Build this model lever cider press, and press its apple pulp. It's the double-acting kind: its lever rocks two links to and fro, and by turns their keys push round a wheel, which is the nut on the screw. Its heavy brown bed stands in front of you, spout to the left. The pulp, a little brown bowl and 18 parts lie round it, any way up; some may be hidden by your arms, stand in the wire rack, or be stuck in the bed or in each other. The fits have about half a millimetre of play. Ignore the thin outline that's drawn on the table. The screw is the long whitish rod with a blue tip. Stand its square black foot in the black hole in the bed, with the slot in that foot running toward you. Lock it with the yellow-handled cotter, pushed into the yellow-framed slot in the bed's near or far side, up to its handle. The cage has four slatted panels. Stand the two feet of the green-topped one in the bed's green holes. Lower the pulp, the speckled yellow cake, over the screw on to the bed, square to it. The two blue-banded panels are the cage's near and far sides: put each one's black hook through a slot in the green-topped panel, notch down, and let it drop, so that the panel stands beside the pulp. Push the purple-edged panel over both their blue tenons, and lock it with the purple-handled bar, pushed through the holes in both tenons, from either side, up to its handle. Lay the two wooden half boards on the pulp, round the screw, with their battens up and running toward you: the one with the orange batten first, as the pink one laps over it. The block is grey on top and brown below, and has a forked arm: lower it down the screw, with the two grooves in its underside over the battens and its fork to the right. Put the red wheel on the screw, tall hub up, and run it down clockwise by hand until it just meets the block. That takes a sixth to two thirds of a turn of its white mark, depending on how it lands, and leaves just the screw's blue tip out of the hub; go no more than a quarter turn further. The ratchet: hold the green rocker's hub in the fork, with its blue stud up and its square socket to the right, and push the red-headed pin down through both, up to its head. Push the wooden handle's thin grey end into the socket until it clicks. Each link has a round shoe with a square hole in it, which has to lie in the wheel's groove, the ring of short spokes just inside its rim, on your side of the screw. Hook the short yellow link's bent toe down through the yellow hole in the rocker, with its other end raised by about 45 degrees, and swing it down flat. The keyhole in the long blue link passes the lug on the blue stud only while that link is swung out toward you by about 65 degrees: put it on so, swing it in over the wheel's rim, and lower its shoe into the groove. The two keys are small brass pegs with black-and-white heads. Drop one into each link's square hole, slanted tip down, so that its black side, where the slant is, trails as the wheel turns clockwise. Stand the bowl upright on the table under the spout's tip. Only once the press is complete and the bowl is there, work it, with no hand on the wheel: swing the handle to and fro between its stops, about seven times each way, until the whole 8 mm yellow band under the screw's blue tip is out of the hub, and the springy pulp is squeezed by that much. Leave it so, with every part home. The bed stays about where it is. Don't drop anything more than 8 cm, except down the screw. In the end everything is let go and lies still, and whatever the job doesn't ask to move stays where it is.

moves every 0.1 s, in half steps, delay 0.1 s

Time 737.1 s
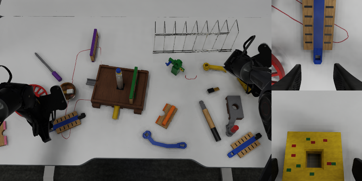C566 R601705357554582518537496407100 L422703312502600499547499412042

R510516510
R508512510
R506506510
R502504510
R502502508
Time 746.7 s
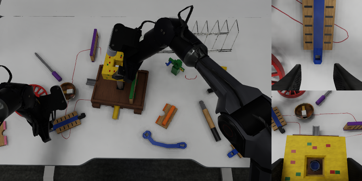C566 R482669346445583512515496599081 L422703312502600499547499412042

R498520502
R498522502
R498522502
R498524502
R498526502
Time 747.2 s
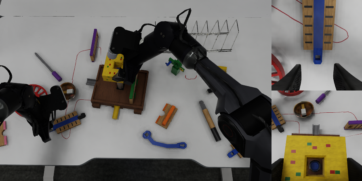C566 R482672345445582512515496599081 L422703312502600499547499412042

R498526502
R500528502
R500530502
R500530502
R500530504
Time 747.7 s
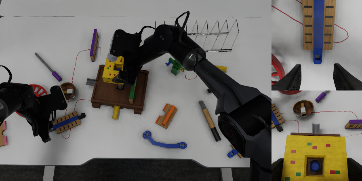C566 R482674345444582512515495599081 L422703312502600499547499412042

R500532504
R500534504
R500538502
R500538502
R502536502
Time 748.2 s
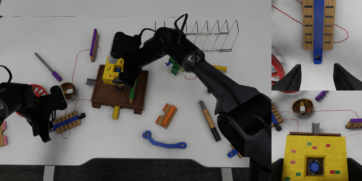C566 R482677346444582513515495599081 L422703312502600499547499412042

R502536502
R502536504
R502536504
R502536504
R502538504
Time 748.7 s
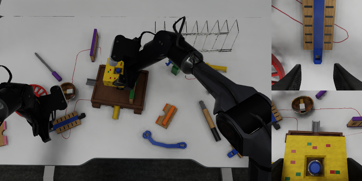C566 R482680346444582513515495599081 L422703312502600499547499412042

R502536504
R504536502
R504538502
R504536502
R502536504
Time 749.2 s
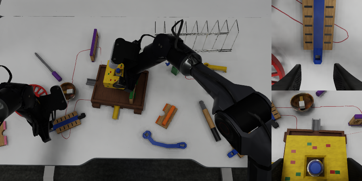C566 R481684345444582513515495599081 L422703312502600499547499412042

R502536504
R504536504
R504538502
R504538502
R504536502
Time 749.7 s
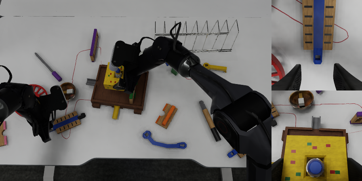C566 R481687346444582513515495599081 L422703312502600499547499412042

R504536502
R504538502
R504538502
R504538502
R504538502
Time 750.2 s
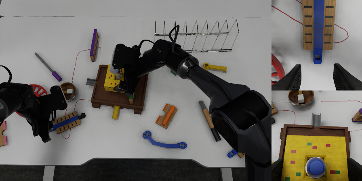C566 R481690346444582513514495599081 L422703312502600499547499412042

R504536502
R504536502
R504538502
R504536502
R504538502
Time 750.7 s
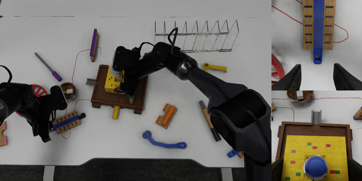C566 R481693346444582513514495599081 L422703312502600499547499412042

R504538502
R504538502
R504536500
R504538500
R504536500
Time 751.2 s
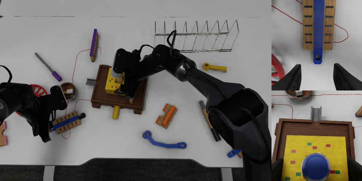C566 R481697346444582513515495599081 L422703312502600499547499412042

R506536498
R508534496494502496490
R508534494494500496490
R510534492492500494490
R508530494494500496490
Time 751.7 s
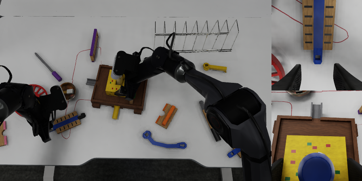C566 R481699346444582512515495599081 L422703312502600499547499412042

R508528494494500496490
R506524496
R506518496496500498490
R504514500498502498490
R502510502
R504510500
R504512500
R504512500
R504512502
R504512500
R504512500
R504510500
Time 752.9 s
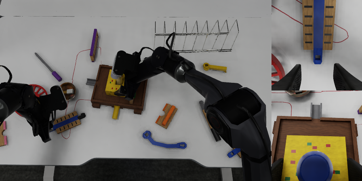C566 R481699346444582512516496599081 L422703312502600499547499412042

R504510500
R504510500
R502508500
R502508500
R502508498
R502506498
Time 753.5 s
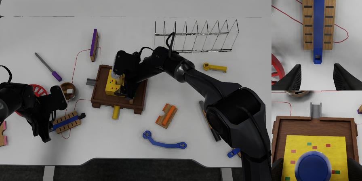C566 R481699346444582512516496599081 L422703312502600499547499412042

R502506500
R502506500
R502506498
R500506498
R502504498
R502504500
R502504500
R500504498
R500504498
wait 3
R502498500500500502515 L508474508510490490500
R502494502500500502515 L515448515519482479500
R500496500500500500512 L521426523527476471500
R498486502 L523418525529474467500
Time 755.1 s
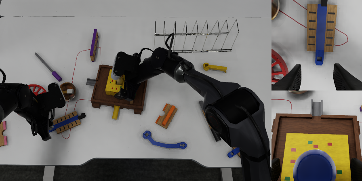C566 R482701346444582511516497599094 L424698314509599508552502415042

R512468499 L525414525530476465500
R526450497 L525412525530478465500
R528430497504496504500 L525410523532478464500
R524414501508494506500 L525408523532480464500
R482394505515488513500 L523406519534482462500
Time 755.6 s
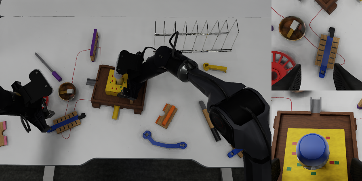C566 R485698346445583512516496599094 L429683318527592529564506424042

R444380507521480519500 L523406515534482462500
R410374504525474523500 L523408511534484462500
R392376495525468525500 L522412505532484462500
R391408477517468521500 L520428497529486467500
R398438465511468518500 L518438493525486469500
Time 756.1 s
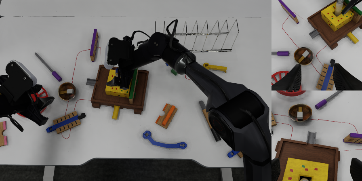C566 R471680348435575514501482598094 L435664322544571555575506434042

R412456460507470514500 L516450491521488473500
R422476454503472512500 L514454491521488473500
R430490447498472508500 L512456489523488473500
R435498443496474508500 L510458490523488473500
R443508441492476504500 L510460490523490473500
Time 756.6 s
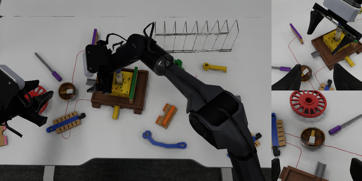C566 R457683340431573502483482597094 L437655322549554569581502441042

R451516438490476504500 L509462488523488473500
R457518440490478502500 L507464488521488475500
R461522440490480502500 L505466488523488475500
R465522442490480502500 L501470488523488475500
R468518447490482502500 L501472488521488477500
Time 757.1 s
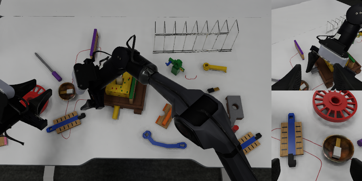C566 R451695330435575489471489595094 L439649320550537579585498447042

R474500459492486504500 L502478492517490483500
R476492465494488506500 L500486494510494490500
R479486471494490506500 L496492498506496494500
R479486473494490506500 L496496500502496496500
R481484473496492506500
